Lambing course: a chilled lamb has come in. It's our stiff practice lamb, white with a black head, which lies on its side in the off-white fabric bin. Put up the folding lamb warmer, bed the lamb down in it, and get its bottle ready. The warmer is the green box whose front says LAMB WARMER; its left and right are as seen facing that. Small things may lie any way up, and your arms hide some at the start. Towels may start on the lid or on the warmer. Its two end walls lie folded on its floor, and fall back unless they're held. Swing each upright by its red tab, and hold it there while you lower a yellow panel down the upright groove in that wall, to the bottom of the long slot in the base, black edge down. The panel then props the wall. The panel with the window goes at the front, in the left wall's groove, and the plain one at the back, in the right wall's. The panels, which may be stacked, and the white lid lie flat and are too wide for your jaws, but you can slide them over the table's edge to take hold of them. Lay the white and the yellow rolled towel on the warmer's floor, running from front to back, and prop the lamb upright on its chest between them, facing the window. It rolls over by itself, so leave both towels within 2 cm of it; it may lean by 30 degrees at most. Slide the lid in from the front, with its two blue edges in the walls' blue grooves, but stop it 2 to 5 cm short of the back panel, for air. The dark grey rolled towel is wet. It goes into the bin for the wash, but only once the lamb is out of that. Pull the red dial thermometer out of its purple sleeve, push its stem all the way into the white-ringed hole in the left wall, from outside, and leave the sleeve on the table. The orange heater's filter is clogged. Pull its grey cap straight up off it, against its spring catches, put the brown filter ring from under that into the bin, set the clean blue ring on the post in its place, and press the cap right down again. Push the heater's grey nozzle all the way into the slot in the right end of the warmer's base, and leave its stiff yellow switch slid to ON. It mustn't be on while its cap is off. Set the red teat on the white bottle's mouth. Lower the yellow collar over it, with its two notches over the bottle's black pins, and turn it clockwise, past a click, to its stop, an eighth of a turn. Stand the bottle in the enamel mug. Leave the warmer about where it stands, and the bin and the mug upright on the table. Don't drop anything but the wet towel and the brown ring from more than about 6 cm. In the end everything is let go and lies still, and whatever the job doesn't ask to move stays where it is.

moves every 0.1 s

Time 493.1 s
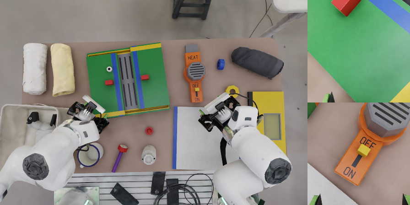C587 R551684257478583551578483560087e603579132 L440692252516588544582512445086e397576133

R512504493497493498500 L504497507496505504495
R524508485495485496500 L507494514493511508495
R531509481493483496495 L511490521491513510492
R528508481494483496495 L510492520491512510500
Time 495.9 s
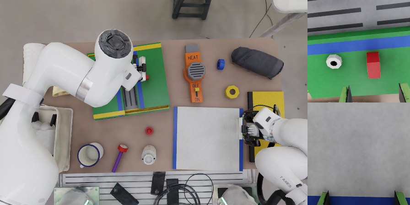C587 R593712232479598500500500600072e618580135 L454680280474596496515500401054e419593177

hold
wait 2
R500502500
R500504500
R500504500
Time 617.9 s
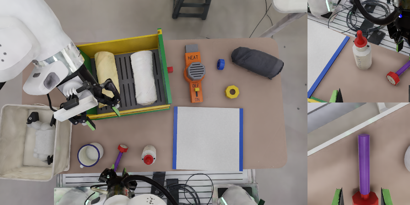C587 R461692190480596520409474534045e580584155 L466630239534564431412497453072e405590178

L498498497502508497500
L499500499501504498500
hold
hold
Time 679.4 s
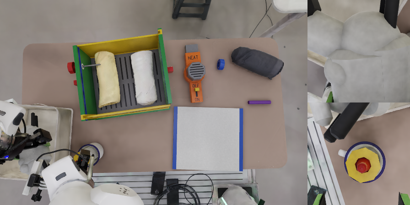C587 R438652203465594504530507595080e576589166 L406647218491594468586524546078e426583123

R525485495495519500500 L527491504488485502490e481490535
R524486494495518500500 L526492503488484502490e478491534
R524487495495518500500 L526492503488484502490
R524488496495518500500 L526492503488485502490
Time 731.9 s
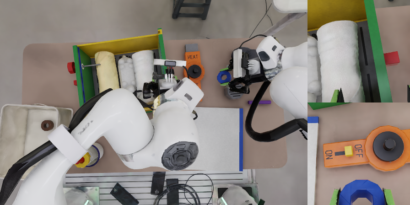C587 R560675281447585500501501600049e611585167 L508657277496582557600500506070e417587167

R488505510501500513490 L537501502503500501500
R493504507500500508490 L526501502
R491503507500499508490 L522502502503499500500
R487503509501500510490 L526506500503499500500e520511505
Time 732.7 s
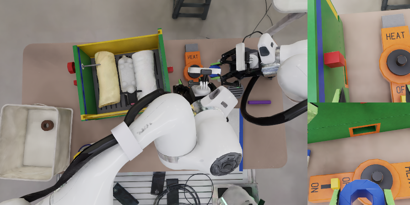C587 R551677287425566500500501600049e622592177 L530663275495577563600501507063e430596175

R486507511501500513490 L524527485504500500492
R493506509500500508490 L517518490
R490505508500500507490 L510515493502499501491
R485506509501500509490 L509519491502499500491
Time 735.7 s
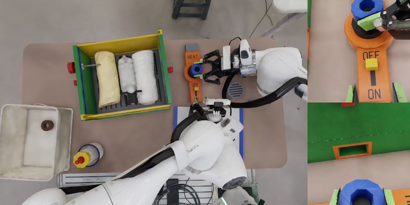C587 R539694292411545500500500600049e633610193 L545688262493571570600501509042e442606176

R500508500
R500508500
R500508500
R500507501
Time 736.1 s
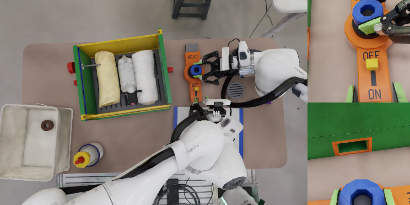C587 R539697292411545500500500600049e633611193 L545688262493571570600501509042e442606176

R500506501
R500504501
R500502501
hold
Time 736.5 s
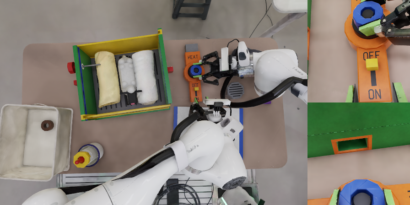C587 R539698292411545500500500600049e633612194 L545688262493571570600501509042e442606176

hold
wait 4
R500501500499500500520
R500501500499500500520
R500501500500500499520
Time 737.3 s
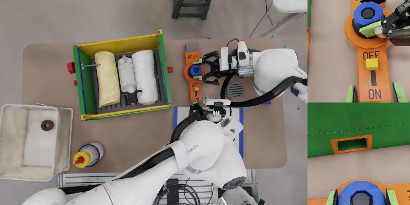C587 R539698293411546500500501600060e633612194 L545688262493571570600501509042e442606176

R500500500500500499513
hold
hold
hold
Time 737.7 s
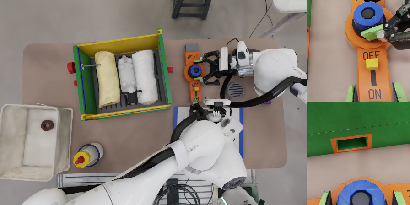C587 R539698293411546500500501600069e633611193 L545688262493571570600501509042e442606176

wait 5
R517487499
R533473499
R542475493500499498500
R536489488500498496500
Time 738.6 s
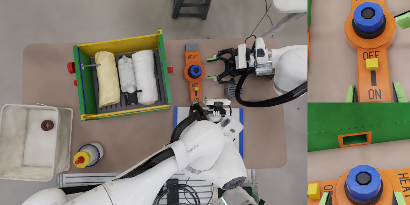C587 R552690291412548499500501600069e635606187 L545688262493571570600501509042e442606176

R526502488500498495500
R528502488500499494506
R533502486500498494506
R532504485501498493505
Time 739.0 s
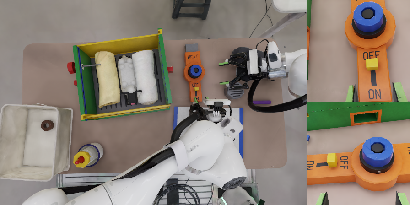C587 R564690286416555498497500600075e635601181 L545688262493571570600501509042e442606176

R531504486501498494500
R531505486500498493500
R531504486500498494500
R531504487500498494508
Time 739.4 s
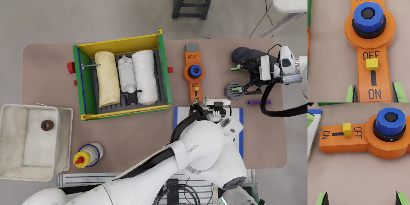C587 R577692281422562496495500600076e634597176 L545688262493571570600501509042e442606176

R531504485500498494508
R529504486500498494505
R518502492501498496500
R514503494501499497500
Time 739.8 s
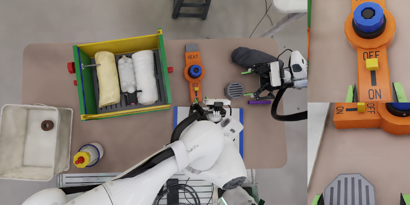C587 R587693277426567495493500600083e633594173 L545688262493571570600501509042e442606176

R514503494500499497500
R516502493500499496500
R512501495500499497500
R509501496
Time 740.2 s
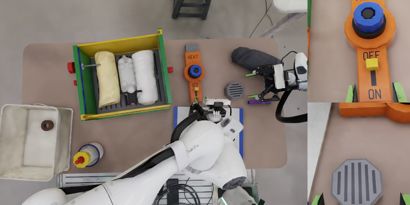C587 R593693274429570494492501600083e632593171 L545688262493571570600501509042e442606176

R508502496500499499500
R508502497500499498500
R507501498
R507500498
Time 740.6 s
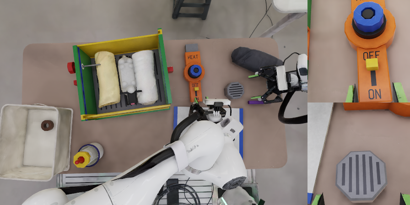C587 R595694273430571494492501600083e632592170 L545688262493571570600501509042e442606176

R507501497500499499500
R504501498
hold
hold
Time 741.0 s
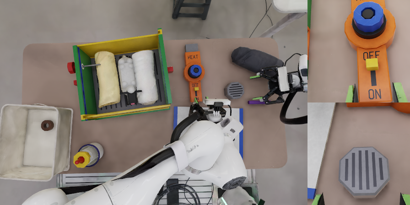C587 R597694272431572493491501600083e632593170 L545688262493571570600501509042e442606176

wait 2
R492512501
R483524501
R478531501
R481527501
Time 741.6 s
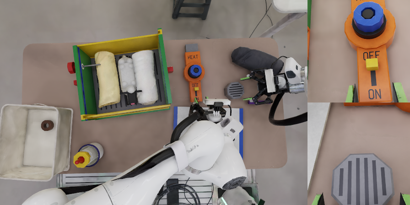C587 R590703272431572493490501600083e633595173 L545688262493571570600501509042e442606176

R484520500
R482520499
R489513500501501499460
R497505501501501499460
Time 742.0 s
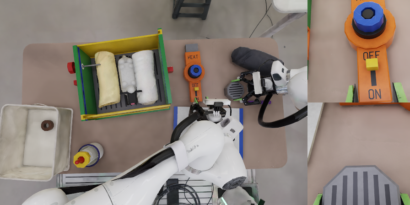C587 R584709272431572494491500600077e634596176 L545688262493571570600501509042e442606176

R502498501500500500460
R500499500500500501460
R500500501500500500460
R500500501500500500460
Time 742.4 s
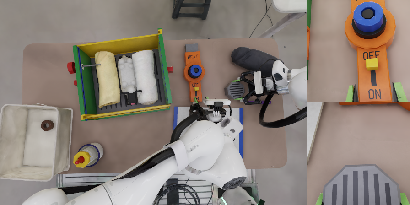C587 R585709272431572494491500600075e633595175 L545688262493571570600501509042e442606176

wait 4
R500479500
R500458500
R493445502
R486451504
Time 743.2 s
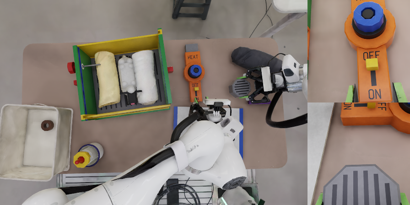C587 R583692273432573493491500600075e628591171 L545688262493571570600501509042e442606176

R475474510
R472489514
R470498514
R471499516
